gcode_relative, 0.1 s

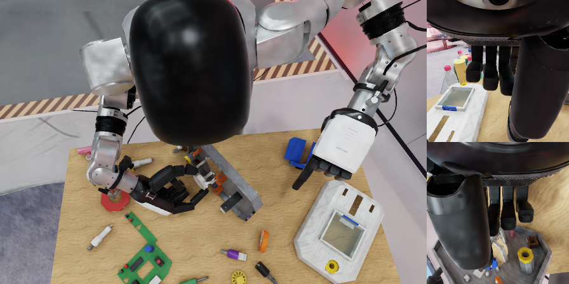R 123 -19 258, -27 95 16, 64 30 -71, 42, tips 7 80 205, -10 175 199, -14 78 131, -32 80 122, -51 87 115. L 134 242 323, -25 -28 -93, -72 70 -2, 105, tips -41 -54 175, -68 -221 172, -50 -79 119, -66 -79 108, -83 -84 96. Camera 295 -6 895, -39 5 -92, 13 99 0

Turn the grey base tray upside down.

T1 G91 G1 X-0.7 Y-1.4 Z-0.2 A0.3 B0.4 C-0.9 S19.7
T2 G91 G1 X3.9 Y-13.3 Z-2.6 A-2.3 B-2.0 C-0.5 S98.7
T2 M100 (index) -0.5 2.7 1.5
